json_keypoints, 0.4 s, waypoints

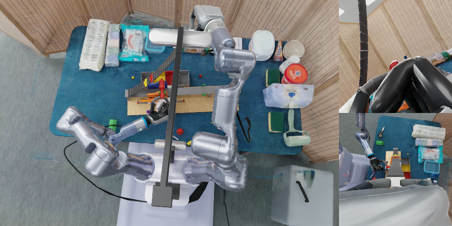R 427 -41 605, -7 50 -86, 99 14 0, 16, tips -10 102 113, -23 124 133, -28 81 85, -45 82 78, -63 85 73. L 346 65 183, 98 2 20, 12 -86 -49, 15, tips -6 94 115, 14 114 144, 16 84 79, 34 89 74, 51 87 66. Camera -70 -10 1304, 29 3 -96, 9 -100 0
{"right": {"points": [435.0, -100.5, 709.2, 409.1, -43.2, 605.5, 444.3, -38.3, 605.5], "thumb": [-10.0, 101.8, 113.1], "index": [-23.3, 123.9, 132.9], "middle": [-28.1, 81.5, 85.1], "ring": [-45.1, 82.5, 77.7], "little": [-63.1, 85.3, 72.6]}, "left": {"points": [228.8, 63.4, 158.6, 348.3, 50.4, 174.1, 344.3, 80.4, 191.2], "thumb": [-5.7, 94.2, 115.3], "index": [14.4, 113.9, 144.0], "middle": [16.3, 83.9, 79.2], "ring": [34.1, 89.5, 73.7], "little": [51.4, 87.5, 66.3]}}

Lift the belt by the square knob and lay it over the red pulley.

{"right": {"points": [434.9, -101.0, 709.0, 416.9, -42.6, 605.2, 436.7, -39.9, 605.2], "thumb": [-10.1, 101.6, 113.5], "index": [-23.3, 123.8, 132.9]}, "left": {"points": [229.2, 63.8, 149.0, 348.0, 56.2, 167.3, 345.8, 73.0, 178.0], "thumb": [-5.5, 94.1, 115.7], "index": [14.4, 114.1, 144.1], "middle": [16.2, 84.0, 79.2]}}
